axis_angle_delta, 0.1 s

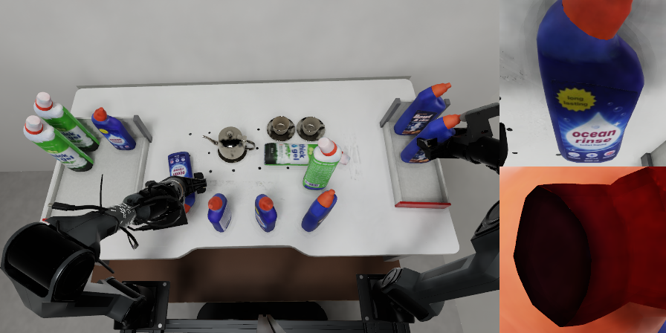R 377 -471 155, 69 18 -70, 27 -96 2, 85. L 298 224 74, 49 11 -86, -17 99 3, 99. Camera -11 7 862, 41 2 -91, -2 -100 -3

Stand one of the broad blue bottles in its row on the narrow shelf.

right position: -0.1 -0.2 -1.6; rotation: -0.47 0.31 -0.83 0.6; gripper: 4.5
left position: 1.5 0.3 -2.4; rotation: -0.70 -0.70 0.11 1.3; gripper: 10.0
